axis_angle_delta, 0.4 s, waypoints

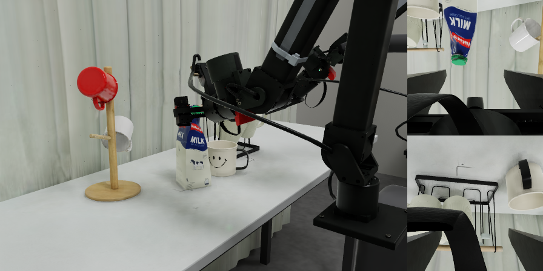R 385 -127 179, 72 11 -69, -16 99 0, 83. L 377 210 214, 87 -40 -27, 42 91 0, 82. Camera -189 845 374, 64 -73 -24, -75 -66 1

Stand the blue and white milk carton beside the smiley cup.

done
